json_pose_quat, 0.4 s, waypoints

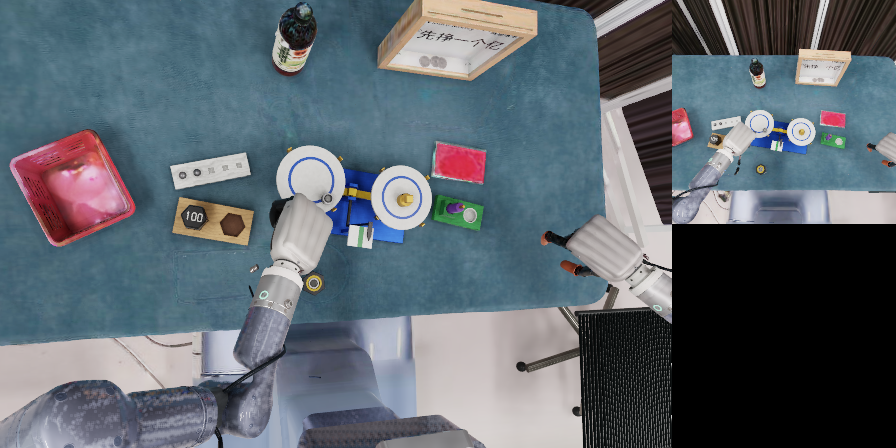R 324 -376 150, -18 18 -97, 72 70 0, 48, tips -15 90 129, -26 136 140, -29 76 89, -43 78 74, -58 79 61. L 376 132 141, 1 1 -100, 78 -63 0, 40, tips 7 92 124, 26 125 144, 23 80 76, 40 82 68, 57 81 60. Camera 350 246 894, 5 -25 -97, -3 -97 25
{"right": {"position": [0.324, -0.376, 0.150], "rotation": [0.120, -0.385, -0.914, -0.050], "gripper": 0.048, "thumb": [-0.015, 0.090, 0.129], "index": [-0.026, 0.136, 0.140], "middle": [-0.029, 0.076, 0.089], "ring": [-0.043, 0.078, 0.074], "little": [-0.058, 0.079, 0.061]}, "left": {"position": [0.376, 0.132, 0.141], "rotation": [0.003, -0.902, -0.431, -0.006], "gripper": 0.040, "thumb": [0.007, 0.092, 0.124], "index": [0.026, 0.125, 0.144], "middle": [0.023, 0.080, 0.076], "ring": [0.040, 0.082, 0.068], "little": [0.057, 0.081, 0.060]}}

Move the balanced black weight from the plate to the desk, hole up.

{"right": {"rotation": [0.120, -0.384, -0.914, -0.050], "gripper": 0.053}, "left": {"position": [0.320, 0.151, 0.089], "rotation": [0.000, -0.900, -0.436, -0.001], "gripper": 0.000, "thumb": [0.007, 0.091, 0.124]}}
